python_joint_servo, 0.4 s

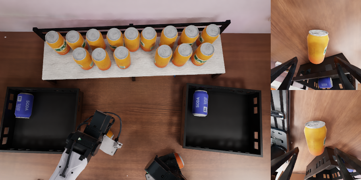R joints 48 71 43 -65 8 -62, 127 -139 86, 8 -13 -99, 93 37 3, 92. L joints -23 89 60 -58 -8 96, 257 161 90, 10 9 -99, -88 48 -4, 92. Camera 297 -4 849, 19 2 -98, 1 -100 -1
right.servo_j([0.843, 1.233, 0.755, -1.143, 0.148, -1.086])
right.gripper.move(0.092)
left.servo_j([-0.408, 1.548, 1.045, -1.006, -0.132, 1.667])
left.gripper.move(0.092)

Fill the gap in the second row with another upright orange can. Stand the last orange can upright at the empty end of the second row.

right.servo_j([0.838, 1.335, 0.617, -0.960, 0.152, -1.146])
right.gripper.move(0.093)
left.servo_j([-0.410, 1.660, 0.934, -0.841, -0.147, 1.737])
left.gripper.move(0.093)
